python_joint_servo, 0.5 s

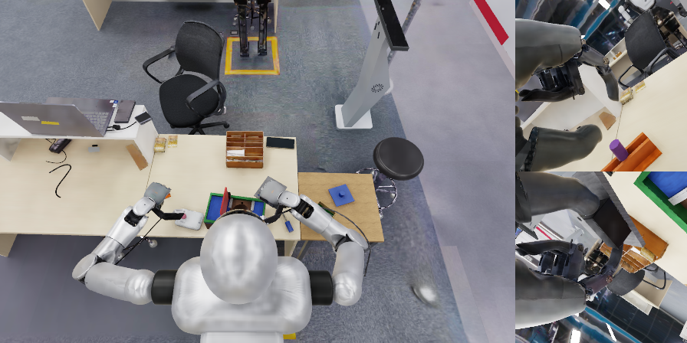R joints -42 -23 53 -102 63 40 -8, 407 -77 207, 33 -6 -94, 55 82 13, 43, tips 47 118 110, 43 172 116, 15 109 55, -1 115 59, -24 114 57. L joints -21 57 -34 -97 -55 -15 -2, 429 384 167, 36 26 -90, -86 47 -21, 35, tips 42 -119 94, 44 -151 129, 17 -105 64, 1 -110 63, -23 -110 63. Camera -118 -38 1402, 48 0 -88, 1 -100 0
right.servo_j([-0.733, -0.410, 0.929, -1.784, 1.103, 0.696, -0.138])
right.gripper.move(0.043)
right.move_thumb(0.047, 0.118, 0.110)
right.move_index(0.043, 0.172, 0.116)
right.move_middle(0.015, 0.109, 0.055)
right.move_ring(-0.001, 0.115, 0.059)
right.move_little(-0.024, 0.114, 0.057)
left.servo_j([-0.369, 0.986, -0.601, -1.699, -0.955, -0.267, -0.036])
left.gripper.move(0.035)
left.move_thumb(0.042, -0.119, 0.094)
left.move_index(0.044, -0.151, 0.129)
left.move_middle(0.017, -0.105, 0.064)
left.move_ring(0.001, -0.110, 0.063)
left.move_little(-0.023, -0.110, 0.063)

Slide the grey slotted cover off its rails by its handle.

right.servo_j([-0.622, -0.409, 0.767, -1.284, 1.217, 0.347, -0.103])
right.gripper.move(0.000)
right.move_thumb(0.048, 0.117, 0.110)
right.move_index(0.043, 0.171, 0.116)
left.gripper.move(0.040)
